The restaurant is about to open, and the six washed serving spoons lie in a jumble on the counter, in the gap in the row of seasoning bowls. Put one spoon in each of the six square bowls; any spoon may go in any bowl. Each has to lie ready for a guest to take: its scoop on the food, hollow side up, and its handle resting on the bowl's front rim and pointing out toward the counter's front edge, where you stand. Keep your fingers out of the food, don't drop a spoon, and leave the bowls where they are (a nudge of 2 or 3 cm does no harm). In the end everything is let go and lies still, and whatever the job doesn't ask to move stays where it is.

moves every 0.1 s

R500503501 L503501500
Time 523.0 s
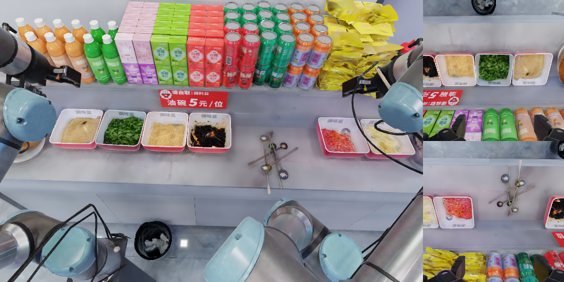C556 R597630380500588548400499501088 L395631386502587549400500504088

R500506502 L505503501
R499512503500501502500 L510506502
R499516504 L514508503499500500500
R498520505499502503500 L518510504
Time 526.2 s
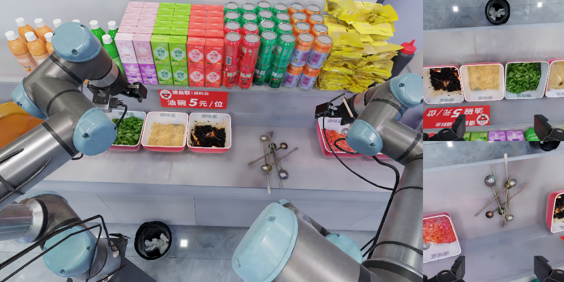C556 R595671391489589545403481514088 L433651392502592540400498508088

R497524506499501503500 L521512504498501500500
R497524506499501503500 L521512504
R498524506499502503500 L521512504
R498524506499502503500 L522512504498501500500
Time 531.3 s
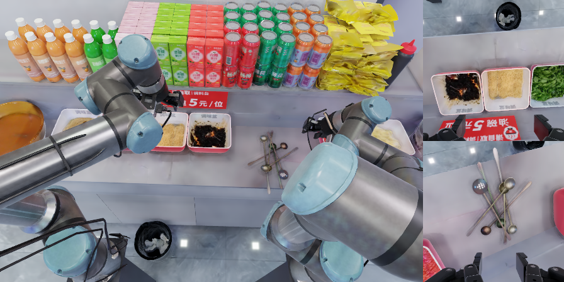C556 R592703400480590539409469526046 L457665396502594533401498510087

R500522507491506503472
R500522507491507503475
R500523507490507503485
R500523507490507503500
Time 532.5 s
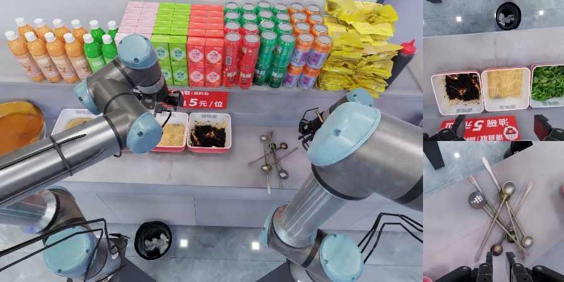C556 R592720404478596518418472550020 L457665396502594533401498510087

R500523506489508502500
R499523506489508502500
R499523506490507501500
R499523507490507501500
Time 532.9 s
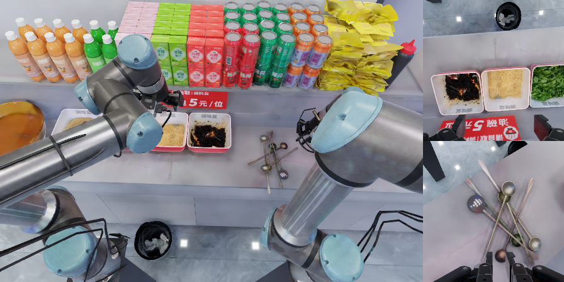C556 R591726405477597511422475558020 L457665396502594533401498510087

R500523507490507501500
R500523507489508501500
R500523507489508501500
R500522506489508500500
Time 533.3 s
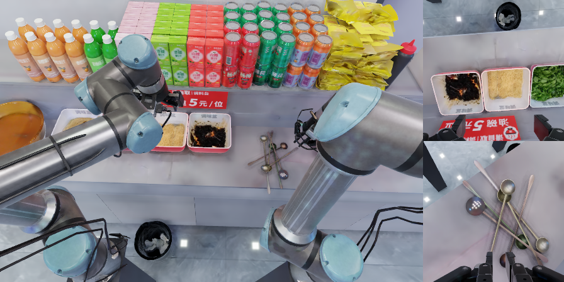C556 R591732407476597504426479564020 L457665396502594533401498510087

R500522506489508500500
R500523506489508500500
R500522507489508500500
R500522507490507500500
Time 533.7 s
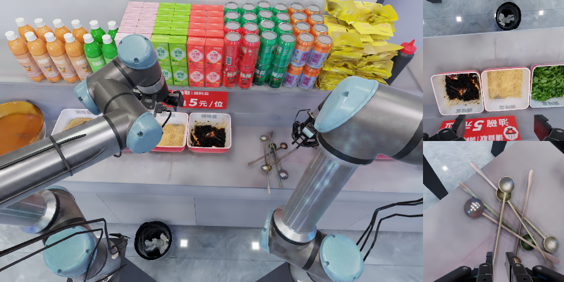C556 R591737408476597497431485571020 L457665396502594533401498510087

R500520506490507500500
R500517505492506499500
R500516505493505499500
R500514505494504499500
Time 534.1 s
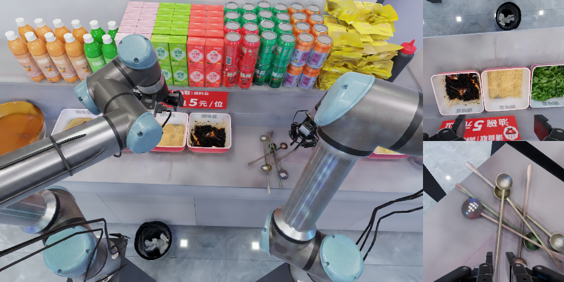C556 R591742409476597491435491575020 L457665396502594533401498510087

R500513505495504499500
R500512504495503500500
R500511504495503500500
R500510503496503500500
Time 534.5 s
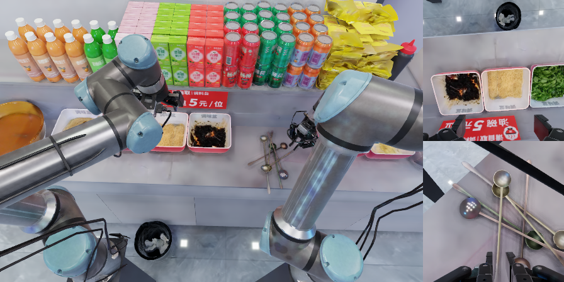C556 R591745410476596487437494577020 L457665396502594533401498510087

R500510503496503499500
R500509503497502499500
R501508503497502499500
R501507503497502500500
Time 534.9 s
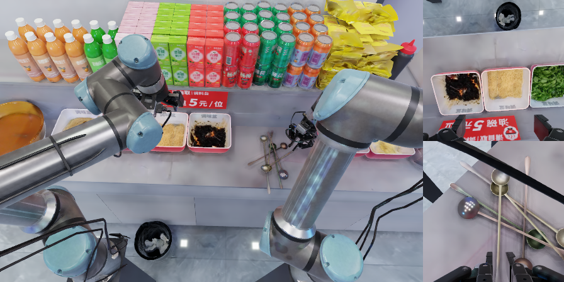C556 R590747411476596485439497579020 L457665396502594533401498510087

R501506503
R501505502
R500504502498501500500
R500504502
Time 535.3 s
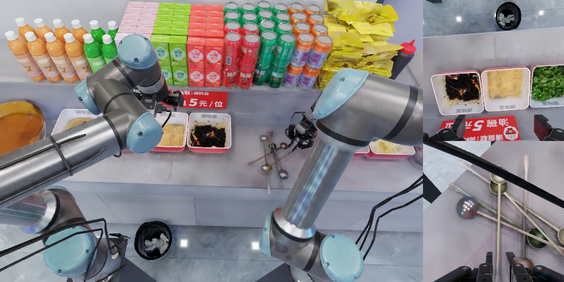C556 R590749411475595484440498580020 L457665396502594533401498510087

R500504502
R501504502499501499500
R501504502
R501503502498501499500
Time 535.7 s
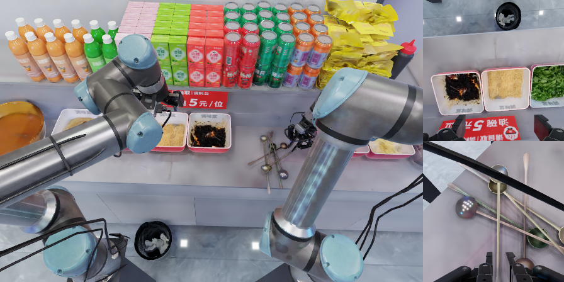C556 R590750411475595483440499580020 L457665396502594533401498510087

R501503502
R501502502
R501503502
R501503502
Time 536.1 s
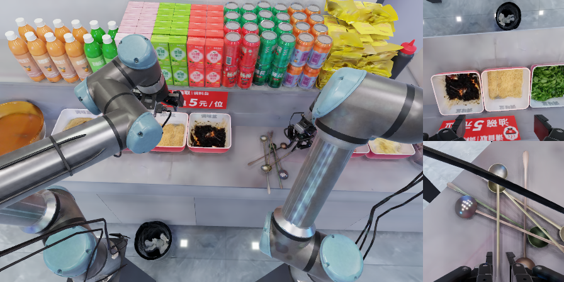C556 R590750412476595482440500580020 L457665396502594533401498510087

R501503502
R501503502
R501502502
hold
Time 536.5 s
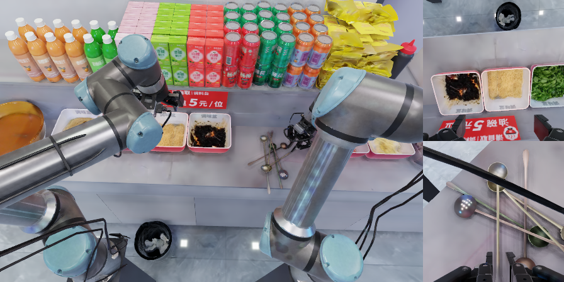C556 R590751412476595481440500580020 L457665396502594533401498510087

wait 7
R499501499
R499502499
R498507498
R496513497
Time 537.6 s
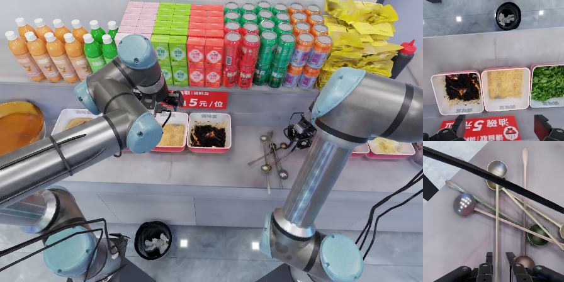C556 R591752412476595482440500580020 L457665396502594533401498510087

R495518495
R495517496
R495519495500501500500
R495520495
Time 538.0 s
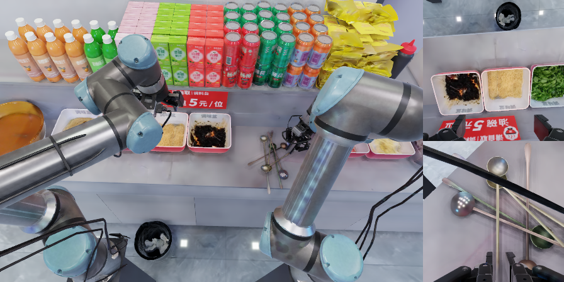C556 R590756412476595482441500580020 L457665396502594533401498510087

R495518496
R495516496
R496513496
R496511497
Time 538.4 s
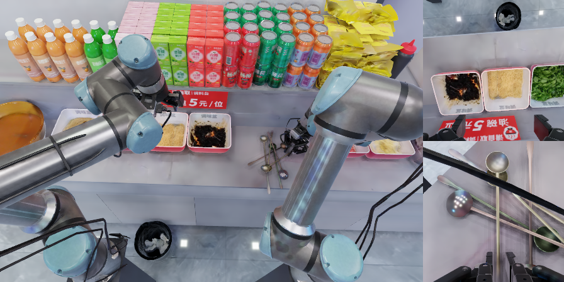C556 R589760411476595482441500581020 L457665396502594533401498510087

R497509497
R497507498
R498506498
R498504498
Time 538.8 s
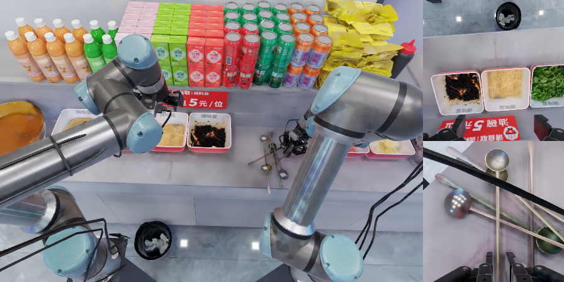C556 R588761411476595482441500581020 L457665396502594533401498510087

R499503498
R499502498
R499501499
R499501499500500500480
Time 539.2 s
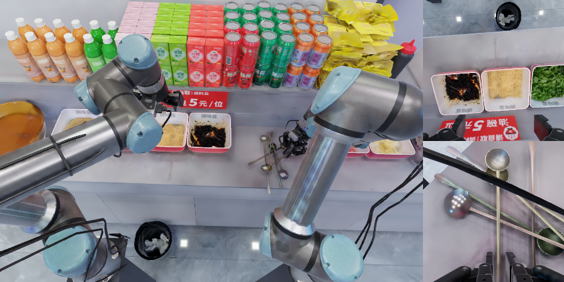C556 R588762410476595482441500581020 L457665396502594533401498510087

R499501499500500500480
R500500499500500500480
hold
R500500500500500500487
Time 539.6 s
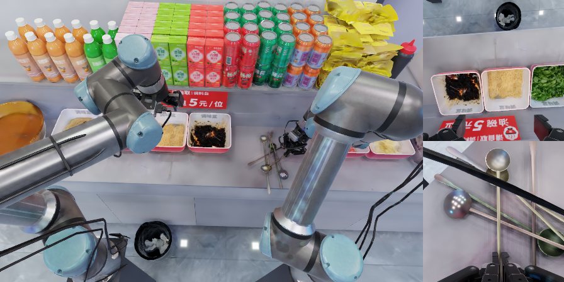C556 R588762410476595482441500581005 L457665396502594533401498510087

R500500500501500500495
R500499501501500500495
R500499501500500500495
R501499501
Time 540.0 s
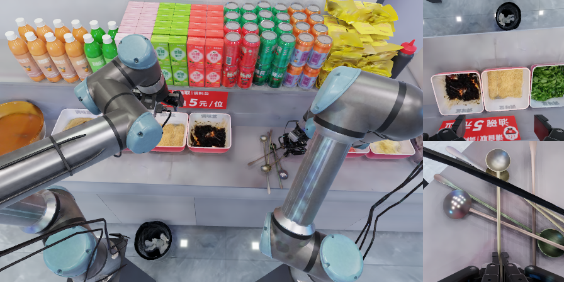C556 R588762410476595482441500581005 L457665396502594533401498510087

hold
hold
hold
R501499501
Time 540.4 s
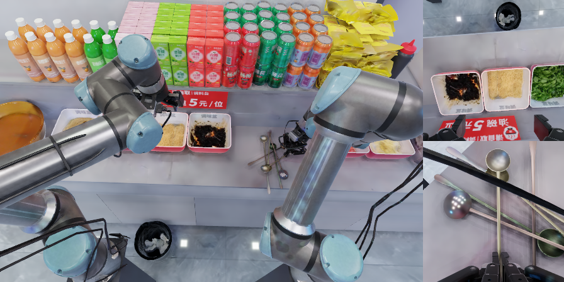C556 R588762410476595482441500581005 L457665396502594533401498510087

R500498500
R500494500
R500490500
R500485500
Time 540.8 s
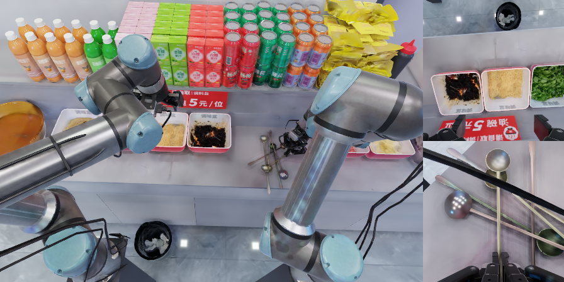C556 R588761410476595482441500581005 L457665396502594533401498510087

R500481500
R500478500
R500476500
R500479500
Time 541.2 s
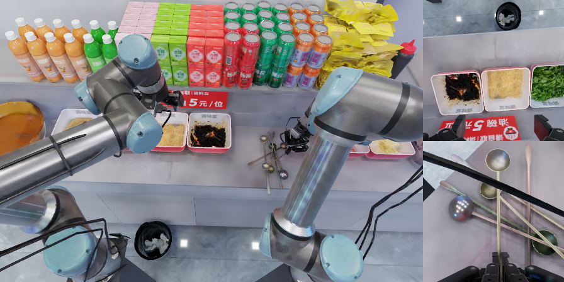C556 R588756410476595482441500581005 L457665396502594533401498510087

R500481500
R500483500
R500487500
R500491500
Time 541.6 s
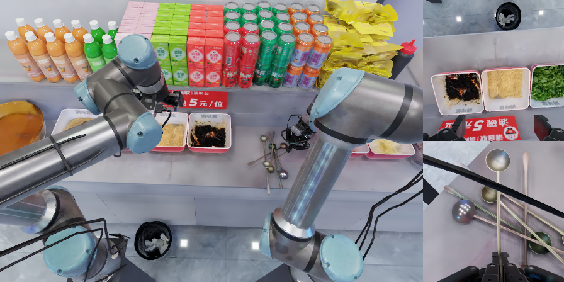C556 R588752410476595482441500581005 L457665396502594533401498510087

R500494500
R500497500
hold
hold
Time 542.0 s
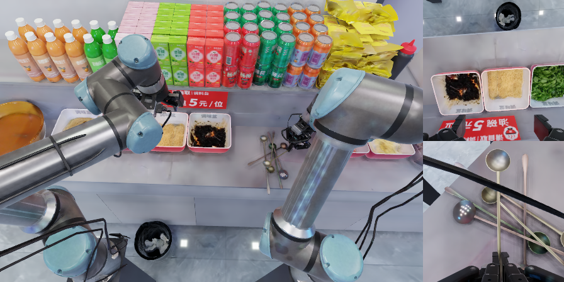C556 R588751410476595482441500581005 L457665396502594533401498510087

hold
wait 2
R501498499 L503502501500500500460
R503495499 L505503501500500500460
R505490499500502499495 L510507501499500500460
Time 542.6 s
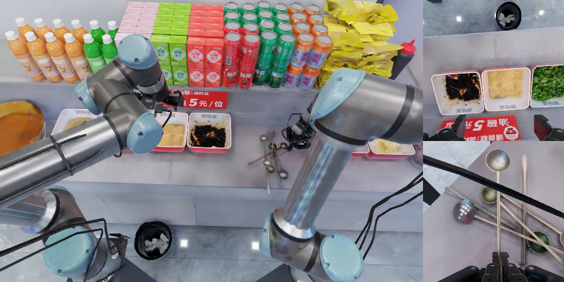C556 R588750410476595482441500581005 L458665396502594533401498510080

R508485498499505498495 L514510502
R510482498498508498495 L517513502498500501460
R511480498498510497495 L519514502498500501461
R512479498498511497495 L520514502498501501472
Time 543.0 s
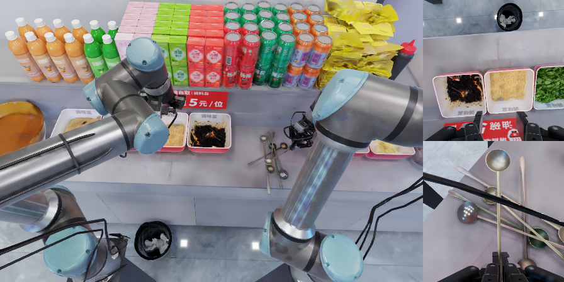C556 R590746410476596482446502584005 L461668396501595532401498510041

R512479499498511497495 L520514502498501500472
R512479499498511497495 L520514502498501500484
R512478499497511497495 L521514502
R512478499497511496495 L521514502
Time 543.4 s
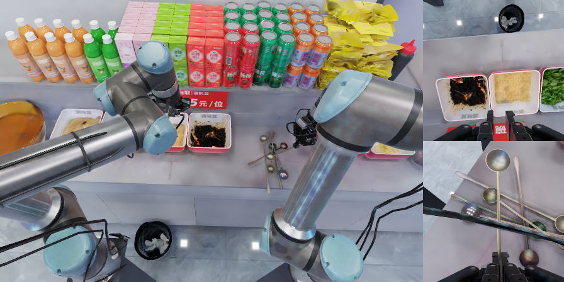C556 R593741409477596483454505588005 L466672397501595530401498511019

R512478499497511496495 L521514502498500500500
R512478499497512496495 L521514502
R513479499498512496495 L521514502497500500500
R513479499498512496495 L521515503
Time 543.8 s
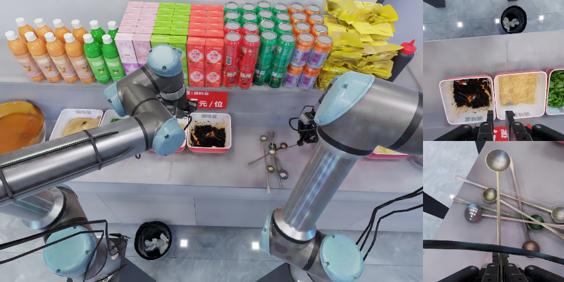C556 R596736409479596483463509592005 L470675397501596529401498511019

R514479498498512497495 L521515503
R514479498498512497495 L521515503498501500500
R514479498498512497495 L520514502498501500500
R516481498498512496495 L520514502497501500500
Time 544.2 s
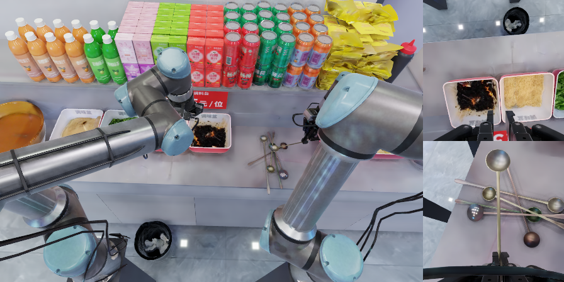C556 R599731408479596483472511595005 L475679397501596527401498512019

R517482498497512496495 L520514502
R518482498497511496495 L521515502
R518483498497511496495 L521515502498500500500
R518483498498511497495 L521515502498500500500
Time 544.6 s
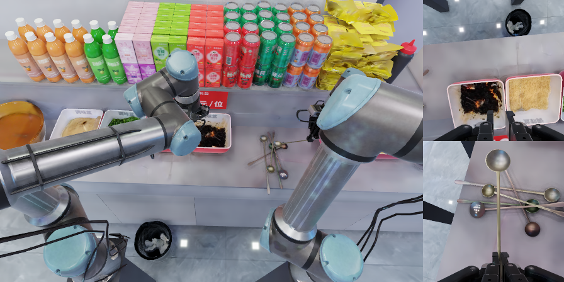C556 R603727408481597483482514597005 L480682398501597525401498512019

R519485498498512497495 L521515502497500501500
R520486498498512497495 L521514502
R521487498498512496495 L521514503497501501500
R522488498498512496495 L521515503
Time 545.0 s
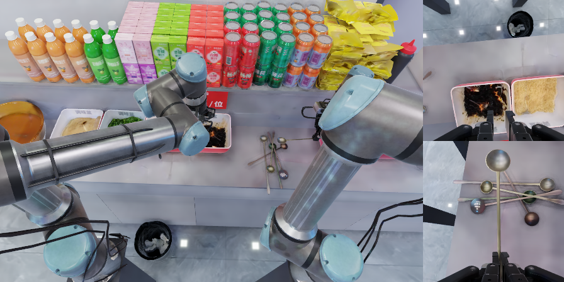C556 R608723407482597483492516598005 L485686398500597523401497512019

R522488498498512496495 L520515503
R523490498498512496495 L520515502498501500500
R524491498498512497495 L520515502
R524493497498512497495 L521514502497500500500
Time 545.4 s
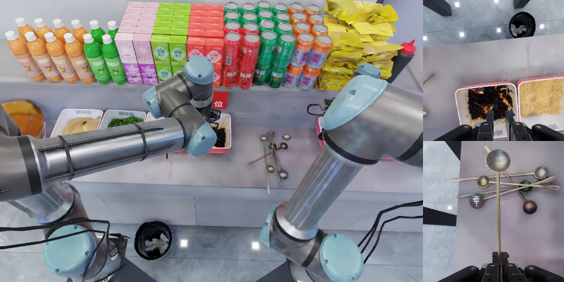C556 R613721406483597483502518598005 L489689399500598521401497513019

R524494497498512497495 L521514502
R524494497498512497495 L521514502
R524496497498512496495 L521515502497500500500
R525497497498512496495 L521515502
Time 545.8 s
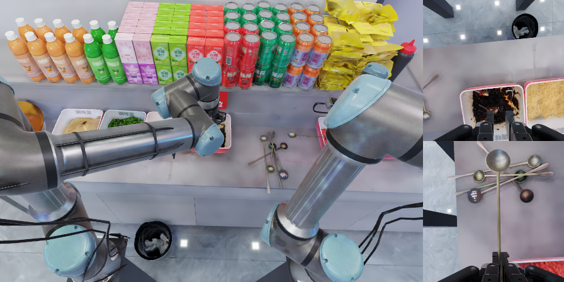C556 R619720405484597483512519597005 L494693399500598519401497513019

R525498497498512496495 L521515502
R525499497498512496495 L521515502498501500500
R525499497498511497495 L521515502
R525500497498511497495 L520515502497501500500
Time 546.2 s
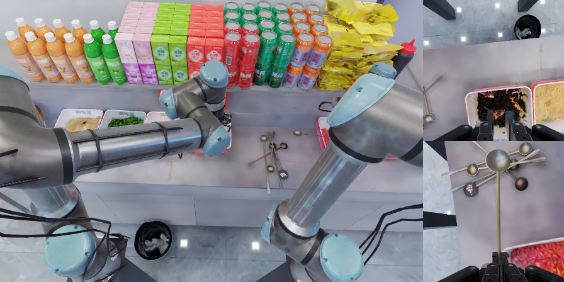C556 R625719405485597483522520595005 L499696399500598518401498513019

R525501497499512497495 L520515502
R525501497499512497495 L521515502
R525501497499512497495 L521515502497501500500
R525501498498512497495 L521515502
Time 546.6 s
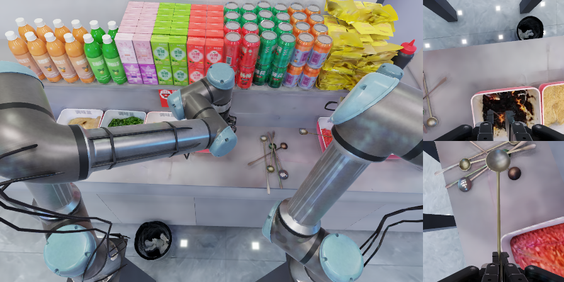C556 R631719404486598484532520593005 L503700400500599515401498514019

R525501498498512497495 L521515502
R525501498498512496495 L521515502498500500500
R525502497498512496495 L521515503498500500500
R525502497498512496495 L521515503497500500500
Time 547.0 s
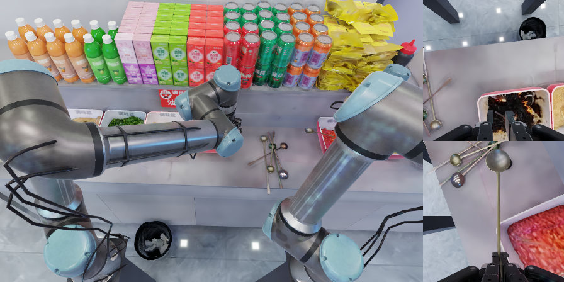C556 R637719403487598483542521588005 L508704400500599514401498514019

R525502497499512497495 L520514502
R525501497499512497495 L520515502
R525501497499512497495 L520515502497501500500
R525501497499512497495 L521515502
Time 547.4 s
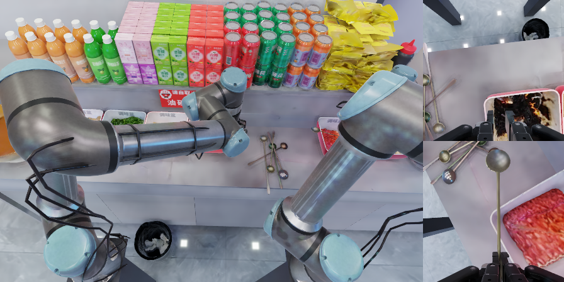C556 R643719402488598484551520584005 L513707400500599512401498515019

R525501497498512497495 L521515502
R525501497498512497495 L521515502498501501500
R525502497498512497495 L521515502498501501500
R525502497498512497495 L521515502497500501500
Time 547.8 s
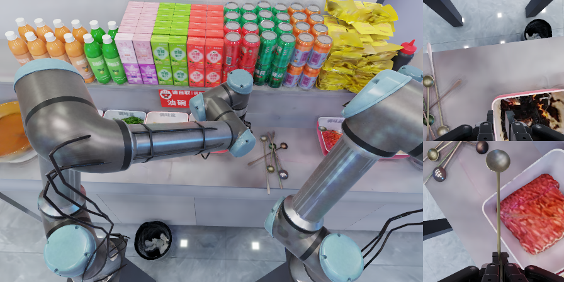C556 R649719401489598484560520578005 L518710401500600510401498515019

R525502497499512496495 L520515502
R525502497499512496495 L520515502497500500500
R525501497499512496495 L520515502
R525501497499512497495 L520516502497501500500
